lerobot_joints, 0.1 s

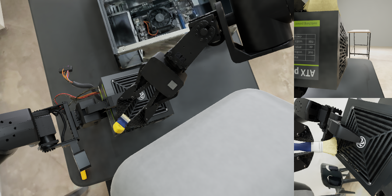R joints 59 -141 -45 -127 119 11 -28, 224 70 315, -39 74 -55, -83 -54 -15, 20. L joints -48 69 -86 -112 -51 -28 16, 284 30 186, 7 -96 -28, -1 28 -96, 89. Camera 154 41 883, 18 -5 -98, -29 -96 0
{"right_j1.pos": 59.2, "right_j2.pos": -140.8, "right_j3.pos": -44.6, "right_j4.pos": -127.4, "right_j5.pos": 119.3, "right_j6.pos": 11.0, "right_j7.pos": -27.6, "right_grip.pos": 22, "left_j1.pos": -47.9, "left_j2.pos": 69.1, "left_j3.pos": -85.8, "left_j4.pos": -112.4, "left_j5.pos": -50.7, "left_j6.pos": -28.5, "left_j7.pos": 16.4, "left_grip.pos": 96}

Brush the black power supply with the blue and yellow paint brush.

{"right_j1.pos": 58.9, "right_j2.pos": -138.3, "right_j3.pos": -42.5, "right_j4.pos": -127.7, "right_j5.pos": 121.3, "right_j6.pos": 11.7, "right_j7.pos": -28.9, "right_grip.pos": 0, "left_j1.pos": -47.9, "left_j2.pos": 69.1, "left_j3.pos": -85.8, "left_j4.pos": -112.4, "left_j5.pos": -50.7, "left_j6.pos": -28.5, "left_j7.pos": 16.4, "left_grip.pos": 52}
